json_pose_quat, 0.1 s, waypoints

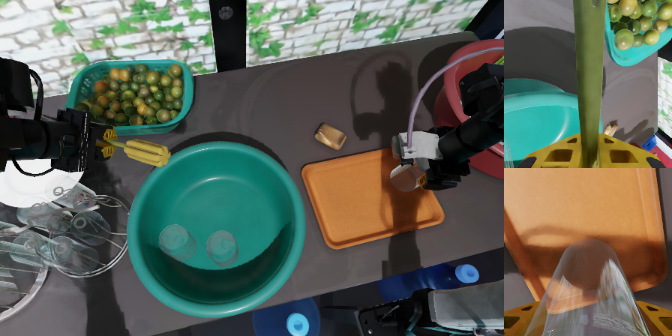R 283 -403 148, 7 10 -99, 96 -28 4, 57. L 430 211 238, 40 -39 -83, 77 -35 54, 6. Camera 103 9 700, 42 -9 -90, -21 -98 0
{"right": {"position": [0.283, -0.403, 0.148], "rotation": [0.019, -0.798, -0.600, -0.057], "gripper": 0.057}, "left": {"position": [0.430, 0.211, 0.238], "rotation": [0.283, 0.817, 0.497, 0.074], "gripper": 0.006}}

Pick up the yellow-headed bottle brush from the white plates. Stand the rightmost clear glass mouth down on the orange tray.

{"right": {"position": [0.276, -0.423, 0.117], "rotation": [0.033, -0.791, -0.611, -0.032], "gripper": 0.046}, "left": {"position": [0.433, 0.214, 0.240], "rotation": [0.283, 0.821, 0.490, 0.075], "gripper": 0.000}}
